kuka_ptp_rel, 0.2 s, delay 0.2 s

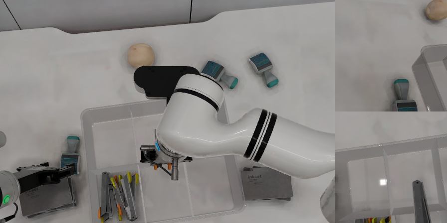R joints 82 116 59 51 60 -82 -116, 344 45 126, 6 12 -99, -5 -99 -12, 29. L joints -16 -73 127 82 -89 -36 3, 358 249 79, 36 -42 -83, -19 -91 37, 54. Camera 162 54 939, 32 -3 -95, -10 -99 0

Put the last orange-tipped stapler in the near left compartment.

R: PTP_REL {A1 3.70, A2 4.88, A3 -5.90, A4 2.20, A5 -5.24, A6 3.42, A7 12.08}
R: GRIP(12.5)
L: GRIP(55.2)
